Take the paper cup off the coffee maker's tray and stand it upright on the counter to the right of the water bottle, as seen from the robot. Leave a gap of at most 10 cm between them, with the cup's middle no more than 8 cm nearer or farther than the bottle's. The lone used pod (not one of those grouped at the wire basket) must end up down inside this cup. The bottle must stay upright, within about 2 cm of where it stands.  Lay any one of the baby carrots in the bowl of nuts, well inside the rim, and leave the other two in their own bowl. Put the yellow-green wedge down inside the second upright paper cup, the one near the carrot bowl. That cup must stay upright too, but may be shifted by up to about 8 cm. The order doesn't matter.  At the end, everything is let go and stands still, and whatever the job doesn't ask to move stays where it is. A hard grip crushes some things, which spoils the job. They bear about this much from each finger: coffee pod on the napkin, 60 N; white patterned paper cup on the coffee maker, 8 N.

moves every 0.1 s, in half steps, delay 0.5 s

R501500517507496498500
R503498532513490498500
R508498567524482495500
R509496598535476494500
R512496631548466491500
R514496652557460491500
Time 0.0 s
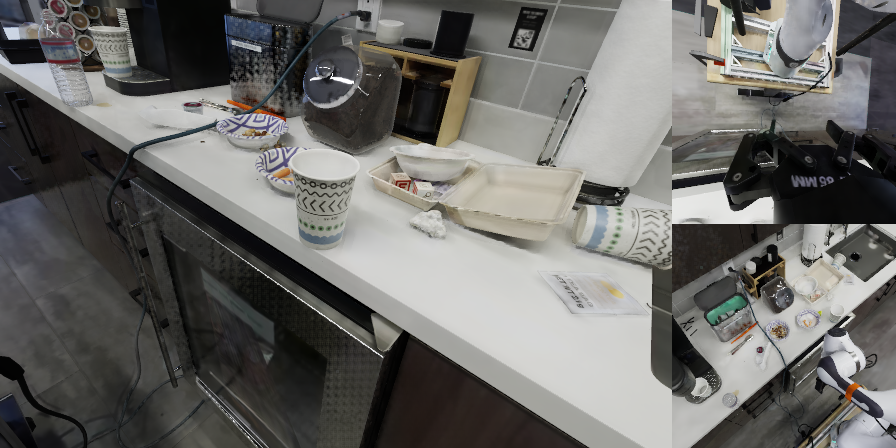C534 R379531362464593491424476560088e315439293

R517496665561456491500
R517498670563454491500
R521498673564454489500
R523498673562452489500
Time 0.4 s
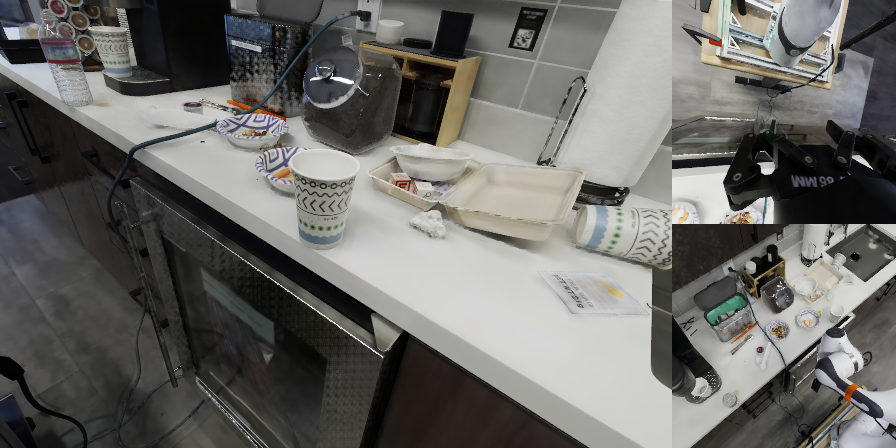C534 R380531371468595499418473550088e317438292

R524498674562452489500
R528496677562452487500
R533496680562452487500
R535496681561454484500
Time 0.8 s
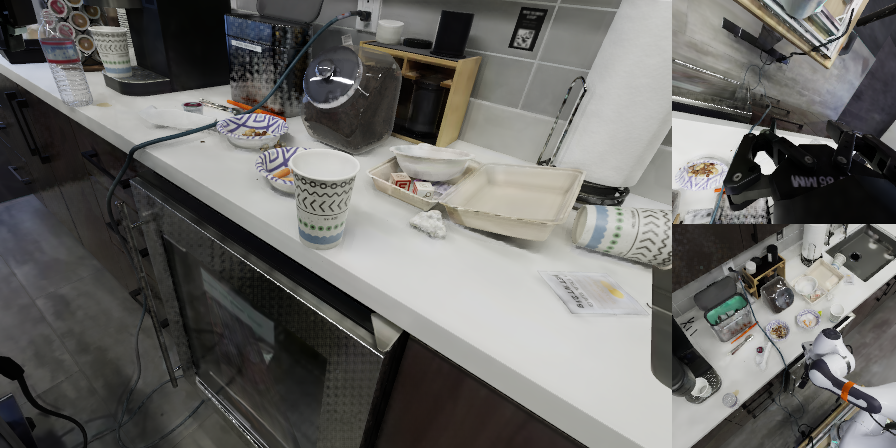C534 R382529394472594521408468521088e326437291

R538498678559454484500
R541498674558456481500
R542500656549462481500
R543502638543468481500
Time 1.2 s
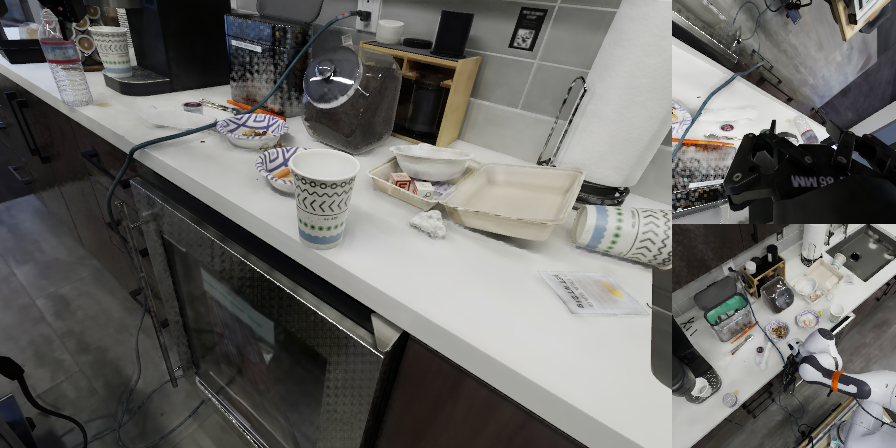C534 R383528418469584544405471488088e339434297

R534502606532476484500
R528500581522480488500
R522498552513488491500
R517494534508492494500
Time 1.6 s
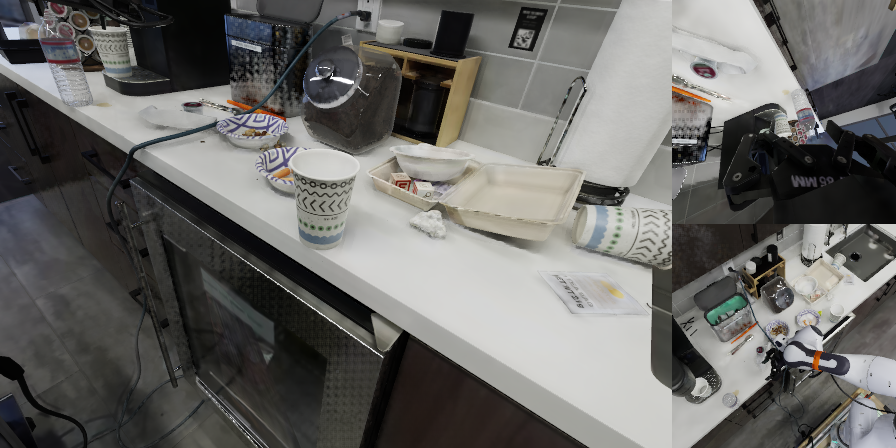C534 R384527442461569561410484460088e352431312

R512494522507496498500
R508492517506498500500
R507492512
R507492512
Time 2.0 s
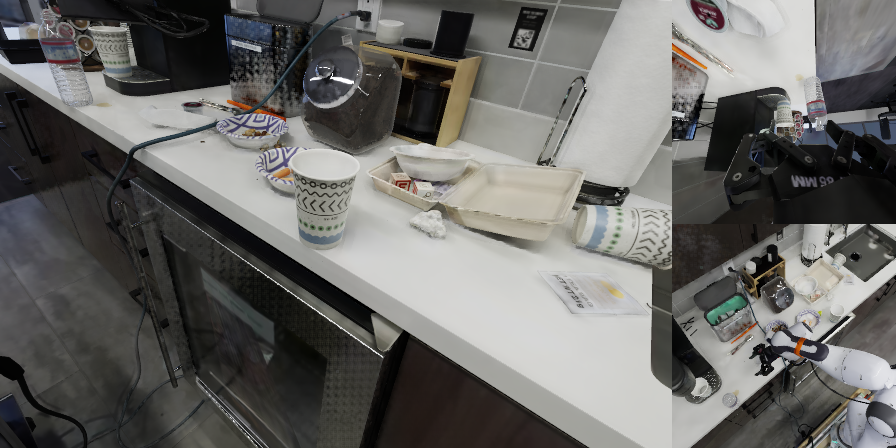C534 R388528455457562566415497448088e354430328

R507494510
R504498507
R503502505
hold
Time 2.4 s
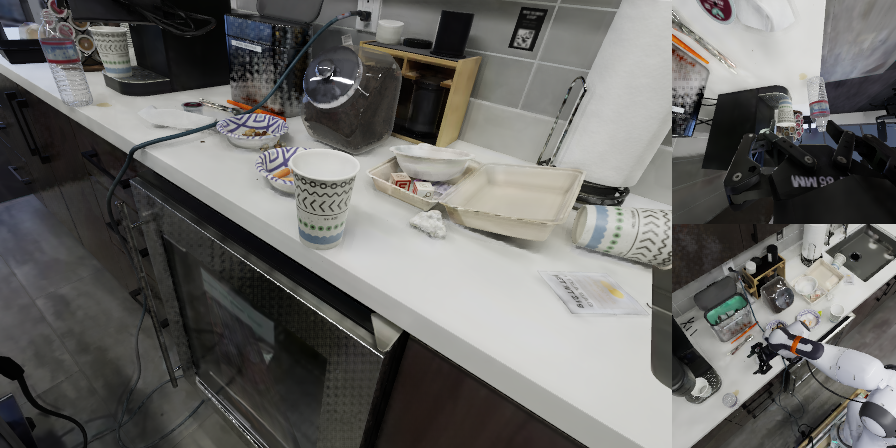C534 R389528457457561567415499447088e353430332

hold
hold
hold
hold
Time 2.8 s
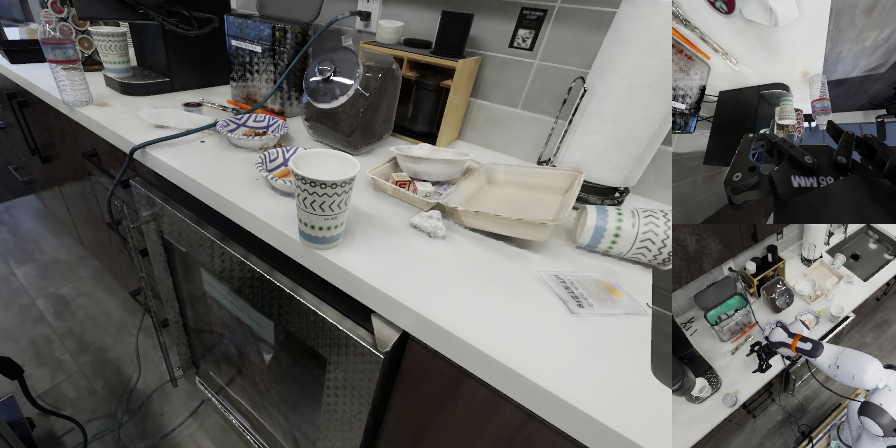C534 R389527459457560567416500446088e353430333

hold
R494506513502498501500
R490516528503496503500
R482536555507490506500
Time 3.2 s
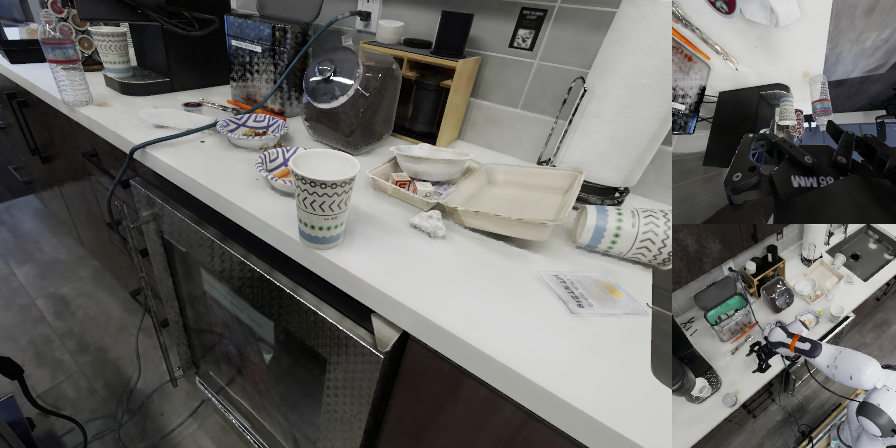C534 R390527459457560567416500446088e353430334

R479556579508488507500
R476582610508484507500
R474602632508480507500
R471616644510478507500
R471626650510478507500
R465620636508480509500
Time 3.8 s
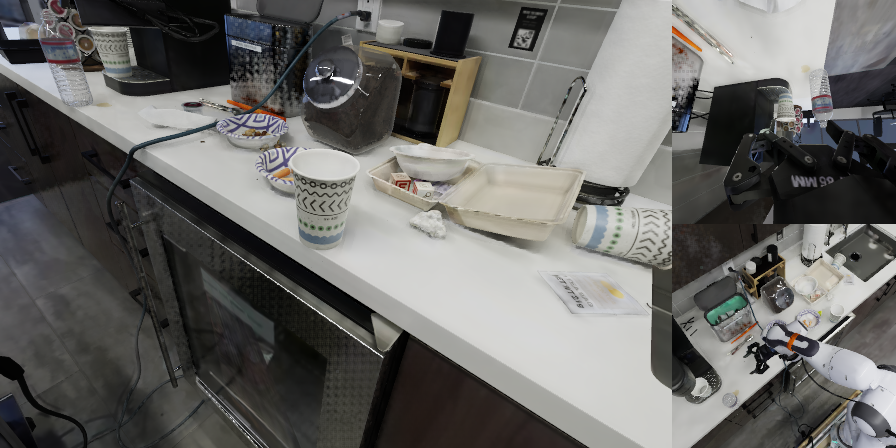C534 R387528463453555569417499444088e352432340

R461604620508484509500
R458578596506488508500
R456554579506494508500
R467530557504496507500
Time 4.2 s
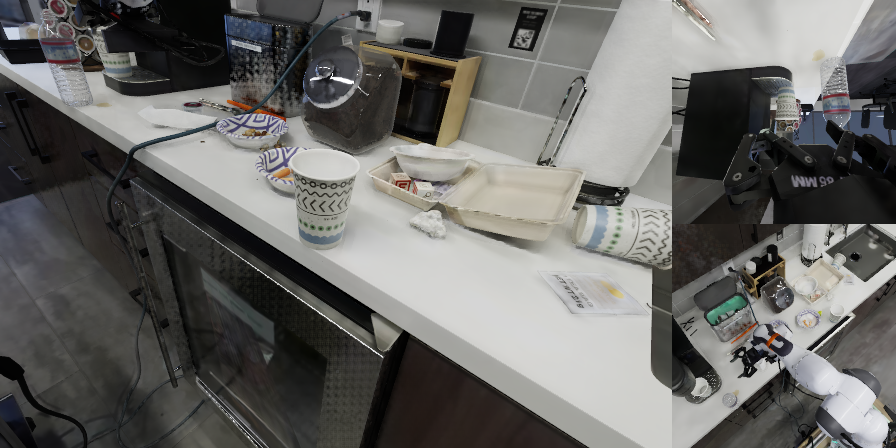C534 R380536480444546569423500437088e348439363

R476516541505498506500
R493506525
R502502513
R509500505
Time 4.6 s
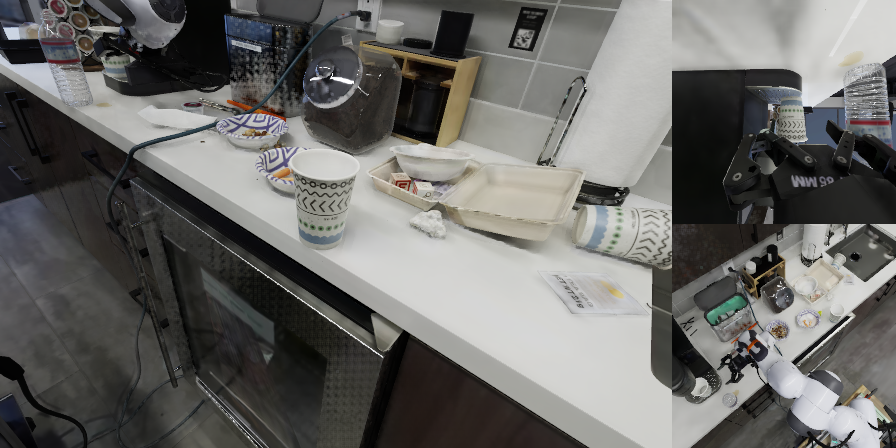C534 R372552497436541566428500430088e347454383

R508498500
R506498500
R504500501
R504500501
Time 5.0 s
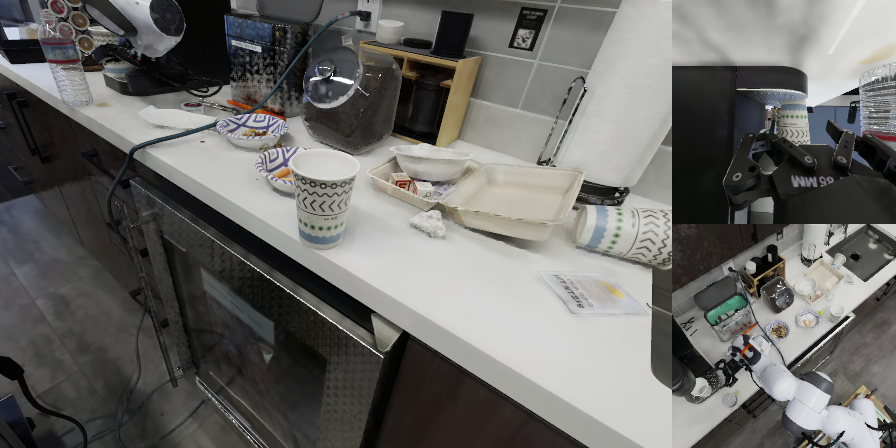C534 R367555503435539565430501429088e346459388

hold
hold
hold
hold
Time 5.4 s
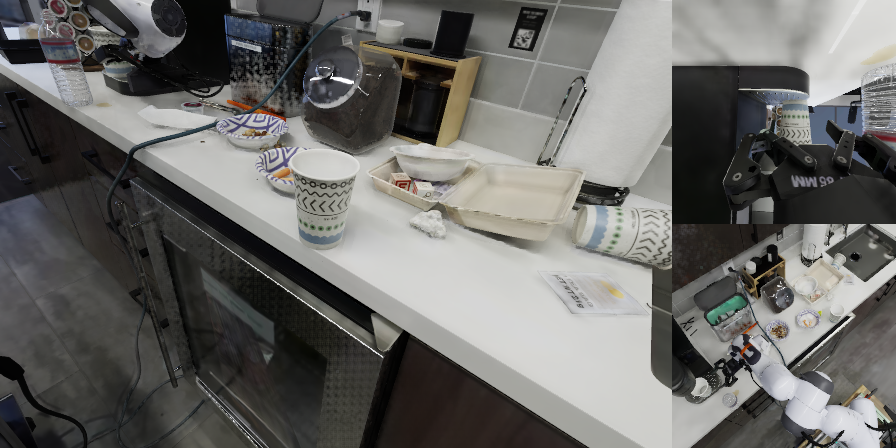C534 R368555503435538565430501429088e347459388

hold
hold
hold
hold
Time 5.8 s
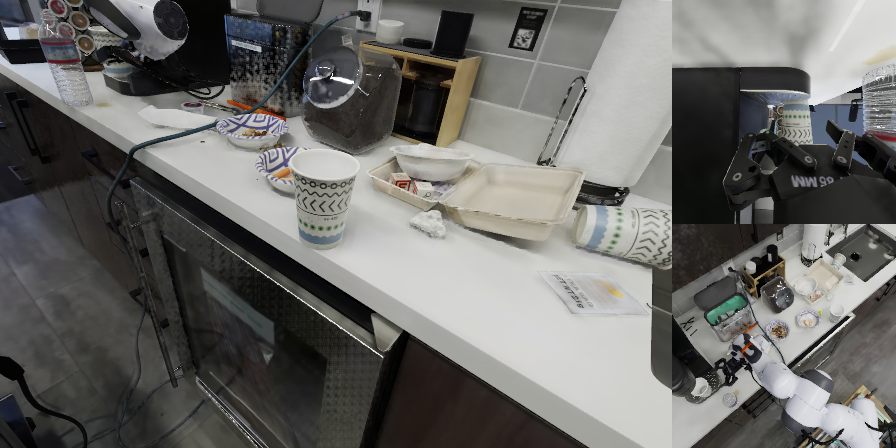C534 R368555504434537566429500429088e348459388

R490504507
R478510517
R467516528
R462520539
R464520544
R468520545
R473516544
R476514541
R476512541
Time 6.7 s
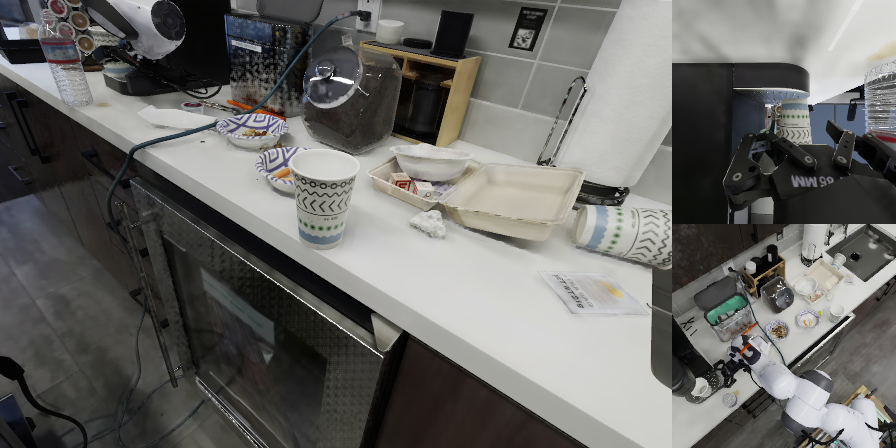C534 R365555505433536565430500428088e347460388

R476512541
R479510538
R482510534
R488512526
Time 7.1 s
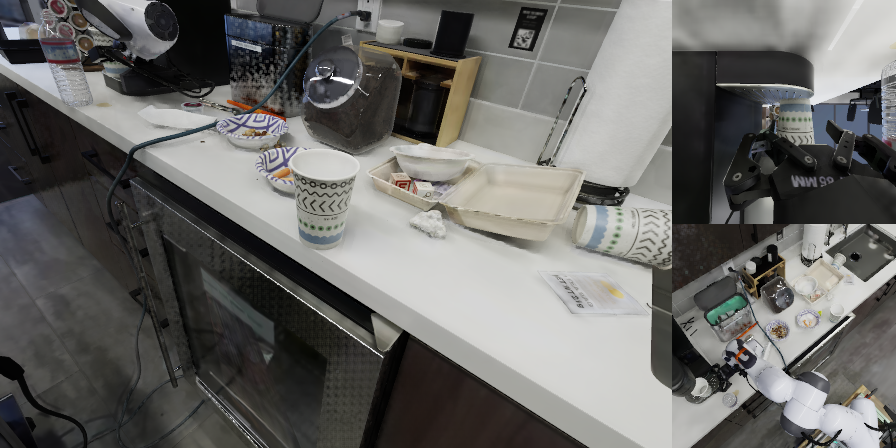C534 R359556510433536565431500428088e346461390

R496512520
R500514515496506499488
R503512511498506499488
R503500511498504499490
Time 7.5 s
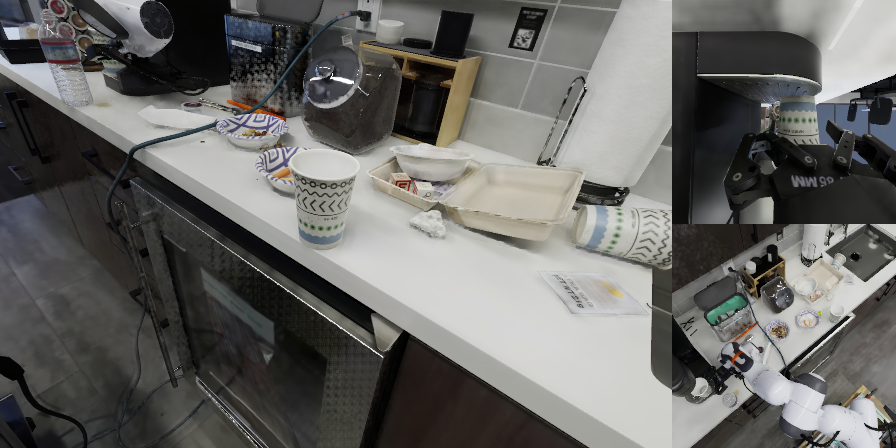C534 R355556514433536565431500428088e345462391

R501488511
R501478511
R502468507
R501462502
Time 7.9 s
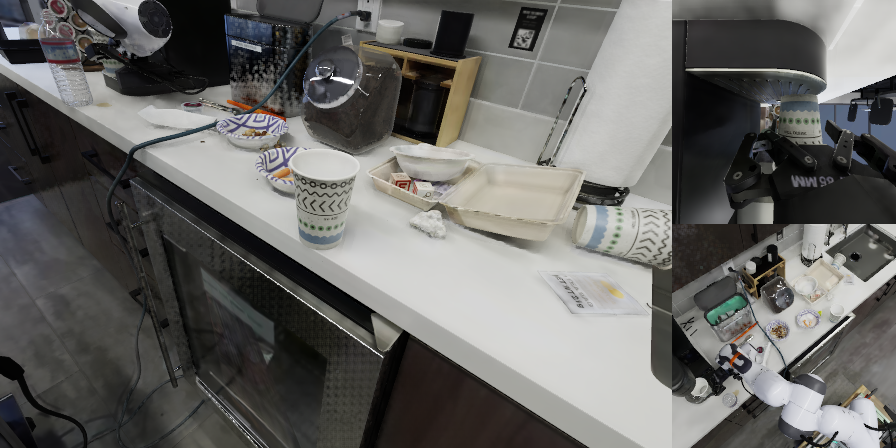C534 R354556516433537565430500428081e344463391

R502458499
R501460496495504496500
R500466492495502496500
R499480489493502496500
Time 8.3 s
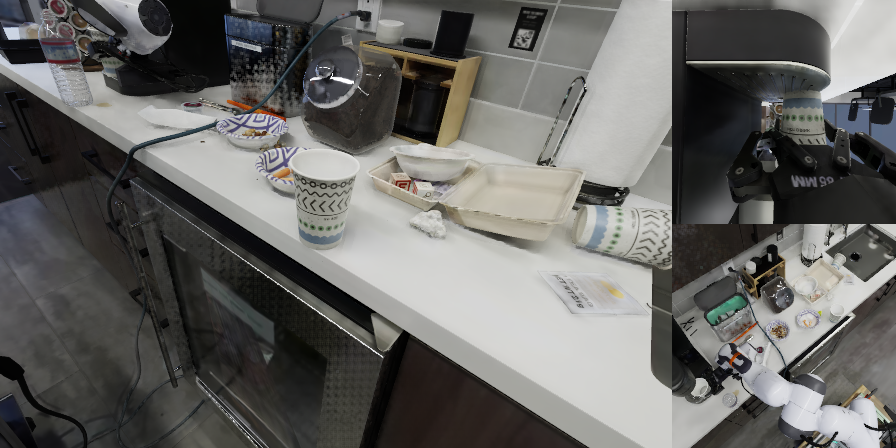C534 R354555517433536565430500428076e344463391

R500492487493500496500
R500502487493500496500
R500506487493500496500
R500506487495502496500
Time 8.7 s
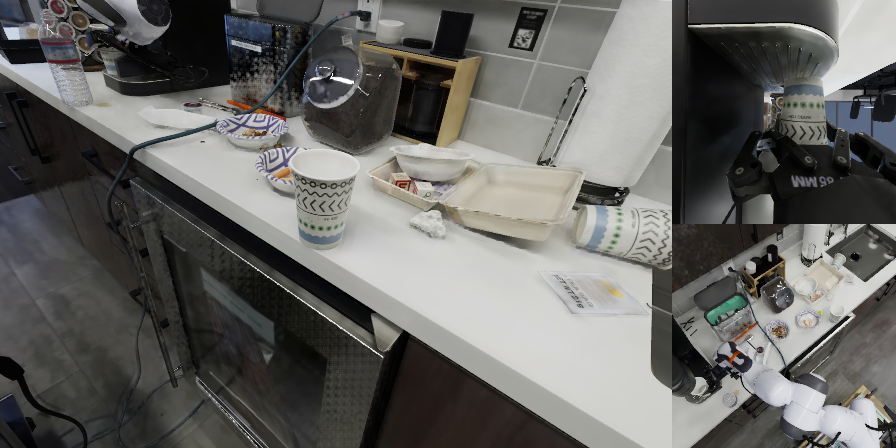C534 R354549518434535566429500429076e344461390

R500506487495502496500
R498504487495502496500
R497500489
R498498491
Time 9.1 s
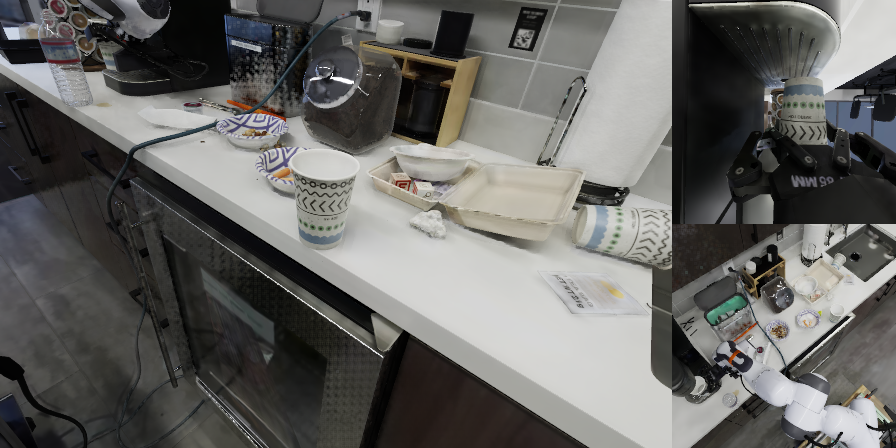C534 R354546519434535566429500429076e344460389

R499496496
hold
hold
hold
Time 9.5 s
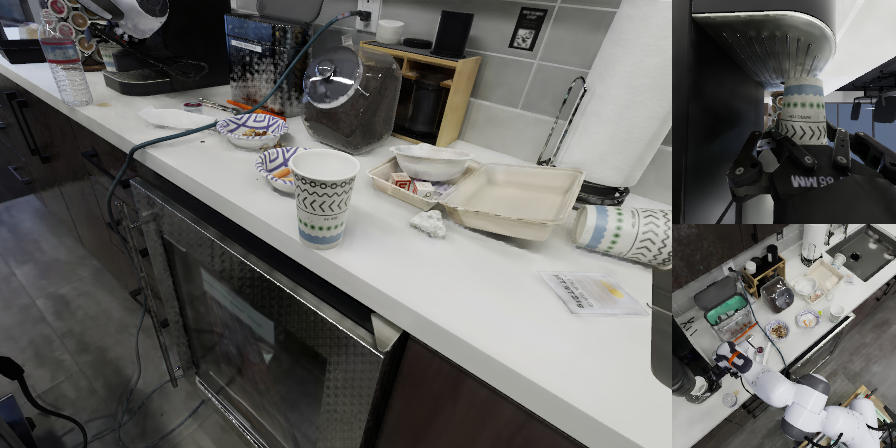C534 R354547518435537566429500430076e343460389

hold
hold
R511500491
R522500481
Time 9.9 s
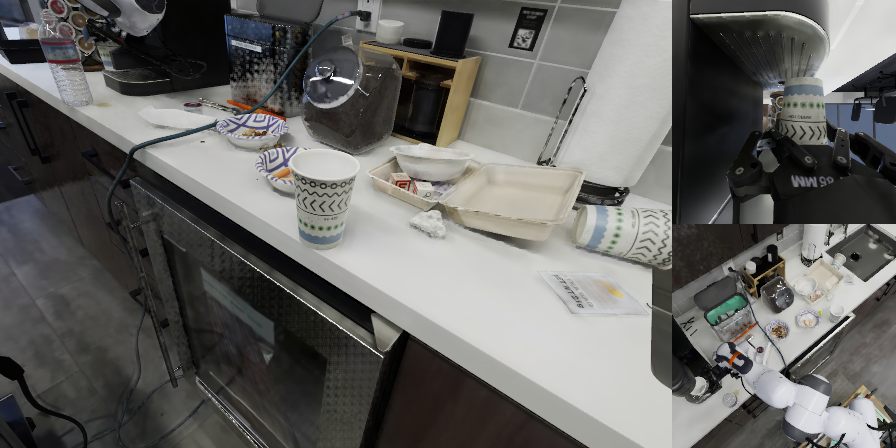C534 R354547517435538566429500430076e343458388

R541496460
R556492443502502501500
R569486428
R572482419505502504500
R569480412505504504500
R566480409507504504500
R551482402506512502500
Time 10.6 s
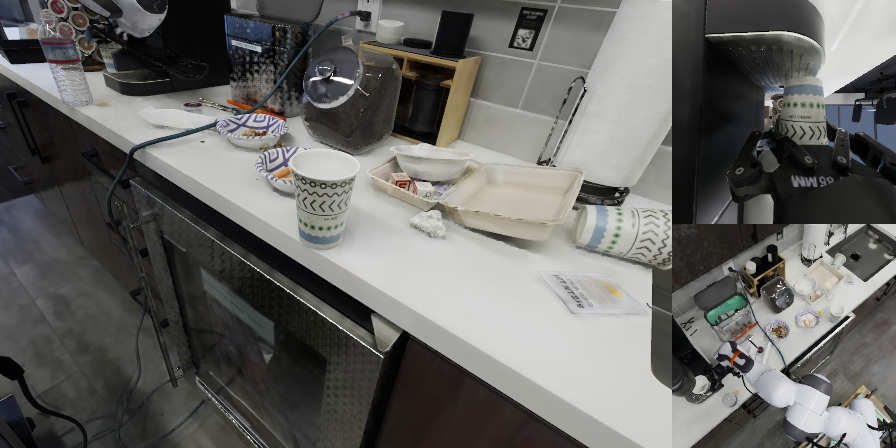C534 R358548514436539566428499431076e344457387

R540484397506518502500
R521488392506528502500
R510490388504536499500
R496490386506544500500
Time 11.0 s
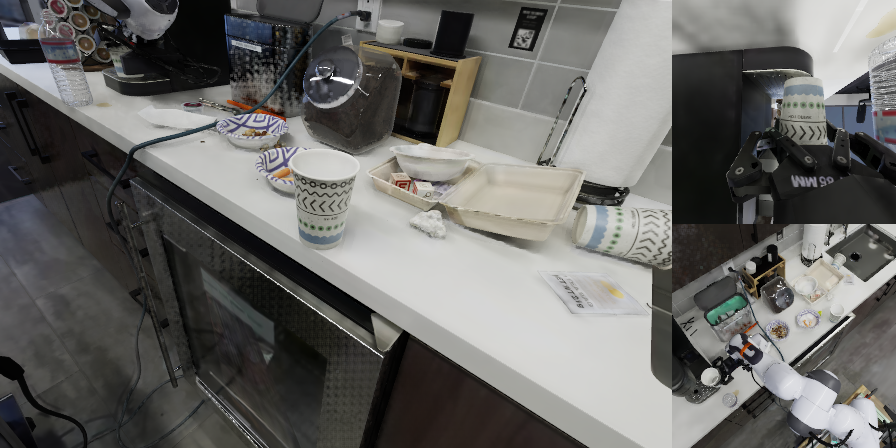C534 R370547504439540568425499434076e347453382

R485488385506550500500
R480500396506546500500
R479514408504540499500
R482528439504526499500
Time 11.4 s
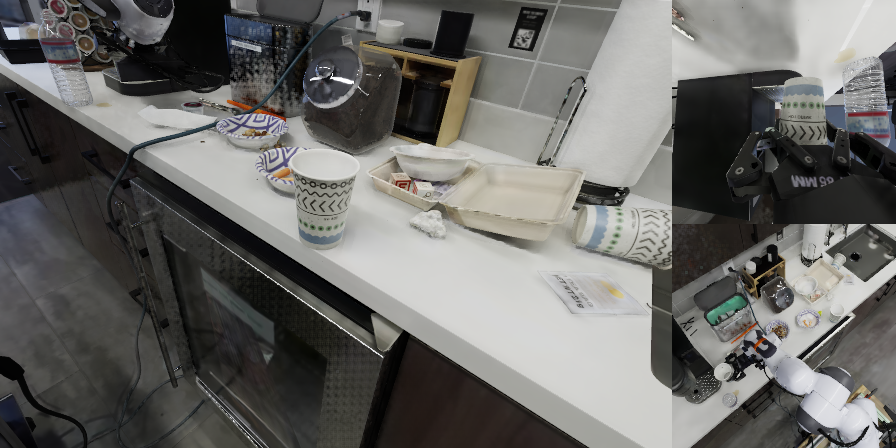C534 R377548490446541573419498441076e349446374

R489540468505516497500
R498540493505508497500
R504538507506504495500
R508534517506502495500
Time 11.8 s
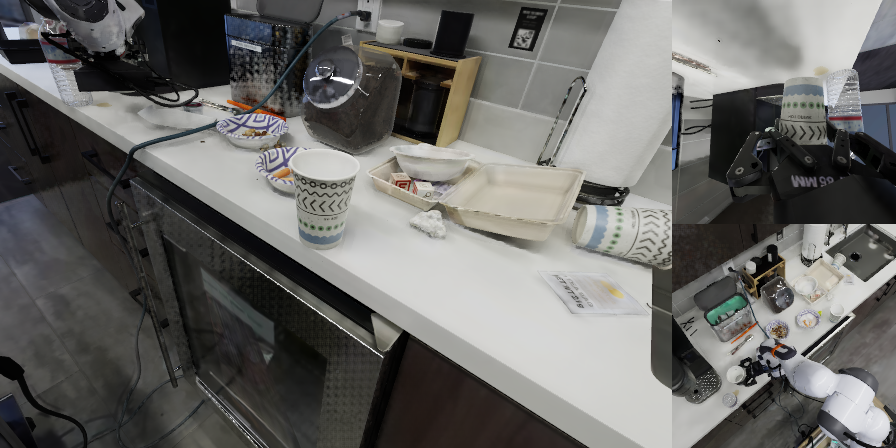C534 R377550475464542583408498461076e348437360

R509532519507502496500
R510528522507502498500
R512526522507502498500
R514518523507502498512
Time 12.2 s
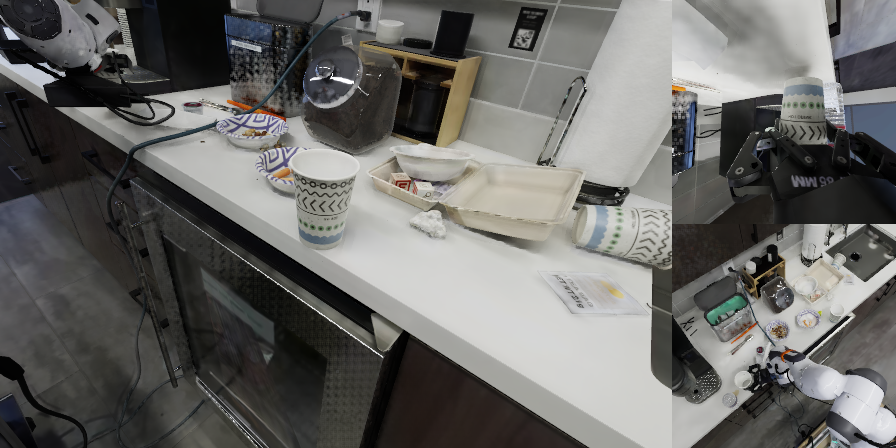C534 R374555467470542586405497468076e347435355

R516510523509504496512
R518506524509504496510
R517502526509504496500
R516502523507502496500
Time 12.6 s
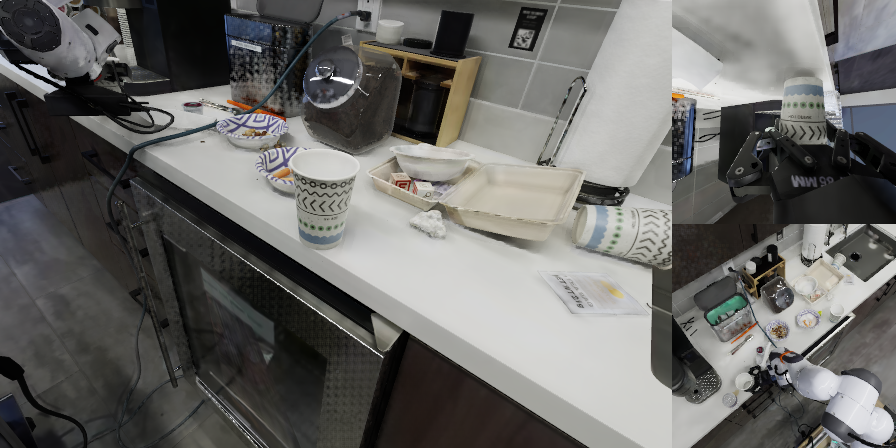C534 R373560466470542585405497468076e347436358

R516500523507502498500
R515502521505502497500
R512504516
R507504510
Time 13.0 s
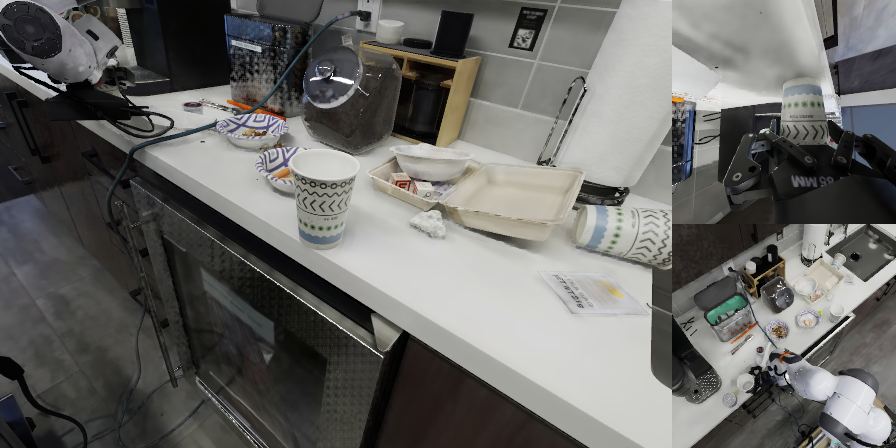C534 R373561466470542586405497469088e347437360

R503502505
hold
hold
R499496498
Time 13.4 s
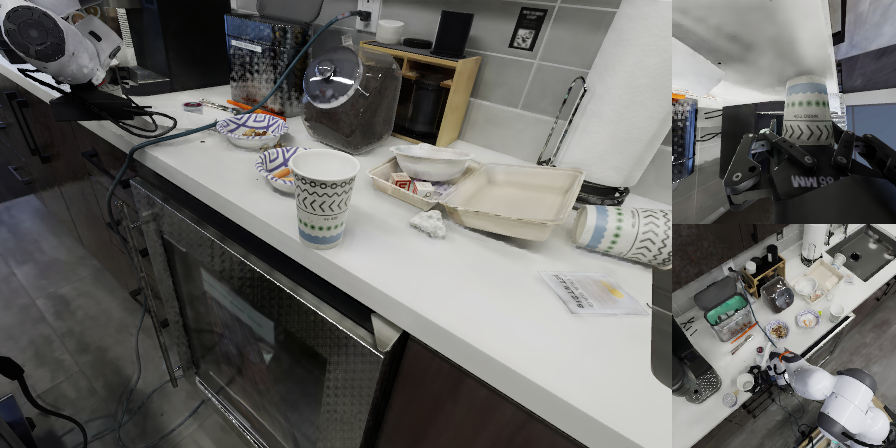C534 R374561468472540587405499469088e347438361

R499496498
R499496498
R499496498
R499496498
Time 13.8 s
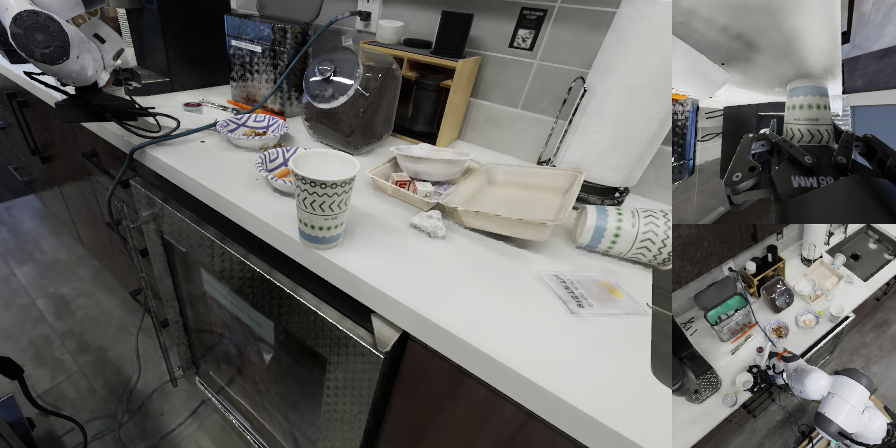C534 R375562469472540587405500469088e347439363

R499496498
R499496498
R499496483
R501496469
R507494448
R512490429
R516486417
R516480409
R523472407498496499500
R529464406492494498500
R549448425477494493500
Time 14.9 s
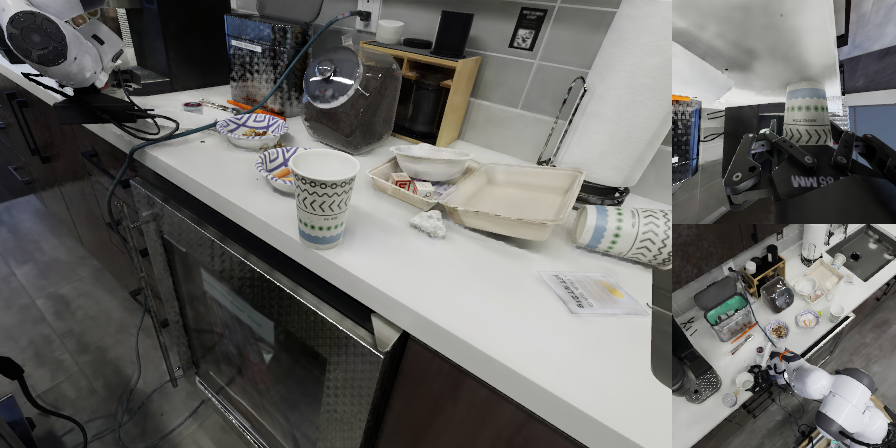C534 R376562467473541587404500471088e348438362

R567436442460494488500
R583426464448494485482
R597420480445496482482
R616436494444498479484
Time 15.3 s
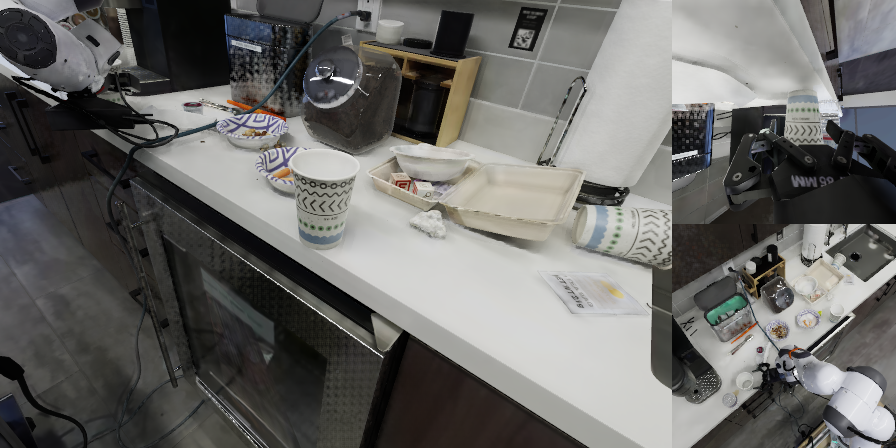C534 R381561456474542587404500471088e350435354

R629460502440500476494
R642492514440500476500
R652518523438500476500
R642538529444500479500
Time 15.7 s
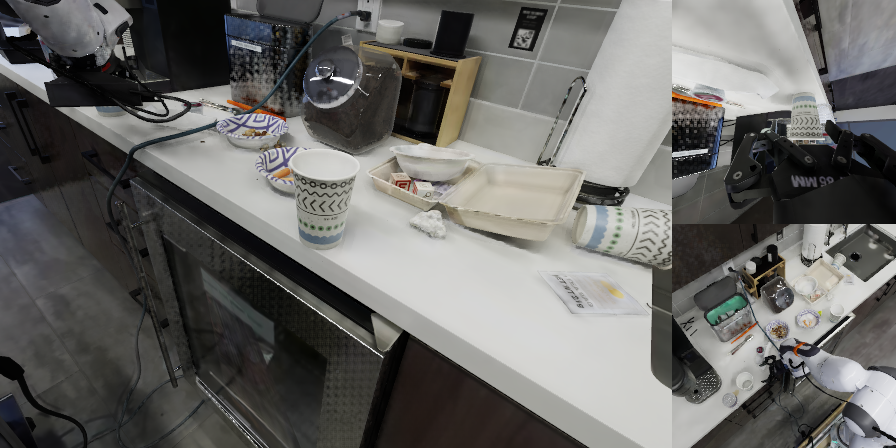C534 R390554447473559576406499466081e352431342

R631550530447498482500
R603550524456500487500
R582542518465500490500
R555528510477500493500
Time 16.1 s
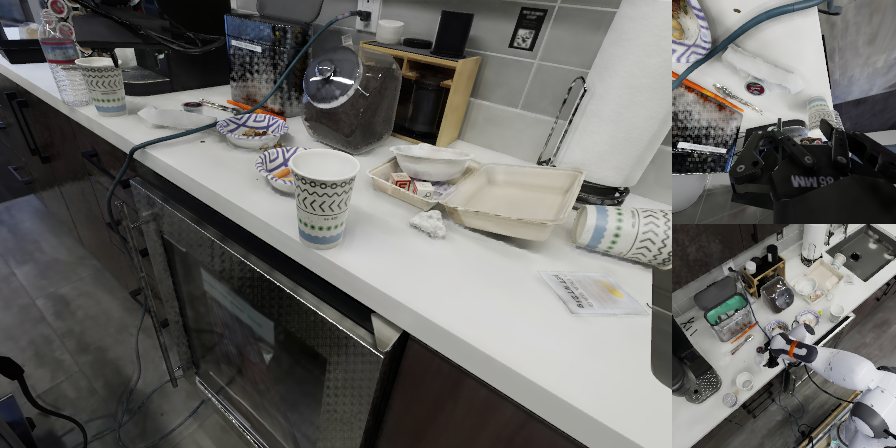C534 R408544446479579557407501464070e352431339

R536516504485500496500
R523508498488500497500
R518504497490502497500
R514502496492502500500
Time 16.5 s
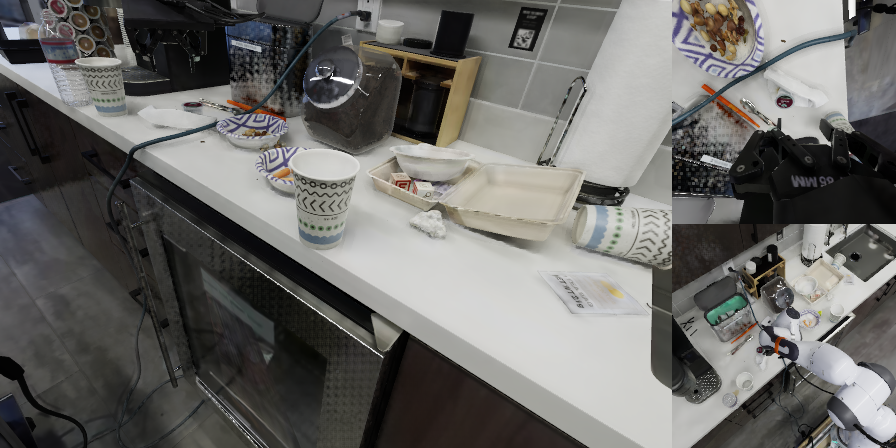C534 R423548450485591540407501463070e354435353

R511502497494502498500
R506504500
R502504501
R499504502
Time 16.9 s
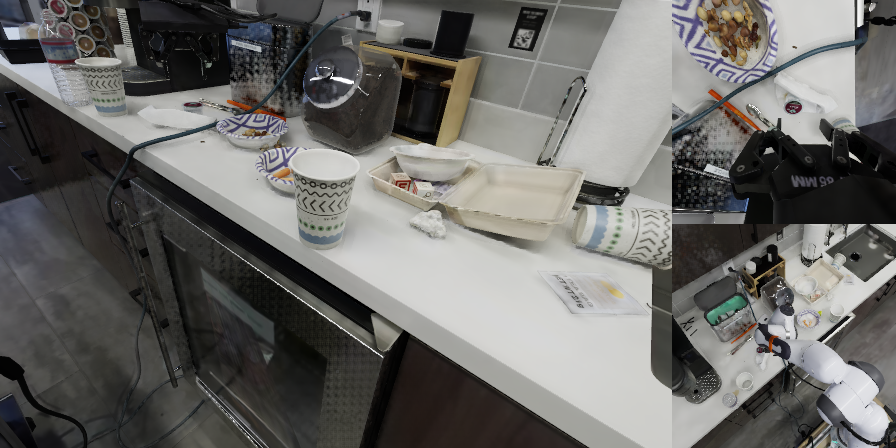C534 R427550451486593535407501462070e355438359

hold
hold
hold
hold
